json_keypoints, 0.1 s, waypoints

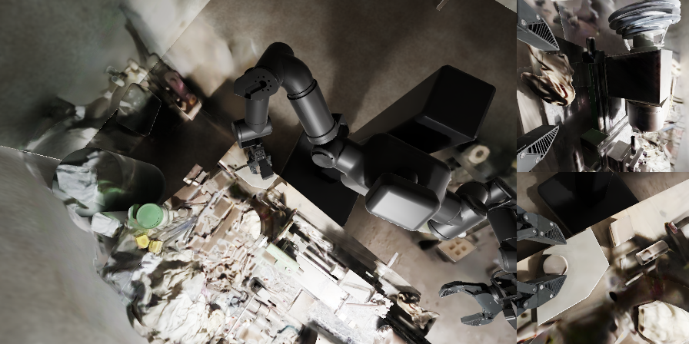R 123 -395 41, 16 24 -96, 78 -62 -3, 50. L 262 445 232, 74 -30 -60, -37 -93 1, 108. Camera 278 -325 1176, -12 -6 -99, -49 87 1
{"right": {"points": [103.9, -424.0, 156.1, 95.4, -373.4, 42.1, 150.5, -417.2, 40.3]}, "left": {"points": [173.0, 480.7, 303.8, 238.9, 385.3, 232.7, 285.8, 504.3, 231.6]}}

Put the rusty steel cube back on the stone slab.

{"right": {"points": [112.1, -400.7, 179.0, 95.7, -348.8, 64.8, 163.0, -391.8, 63.5]}}
